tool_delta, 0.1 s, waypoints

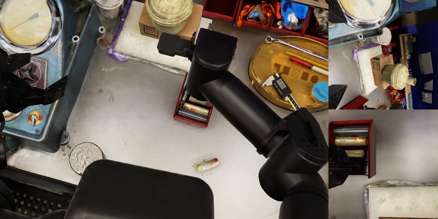R 106 1075 411, -1 100 1, 31 -1 95, 8. L -263 886 383, 46 58 67, 84 -4 -54, 103. Camera 1156, 0 95 30, 100 0 0

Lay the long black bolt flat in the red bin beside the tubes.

R495496538501500499492
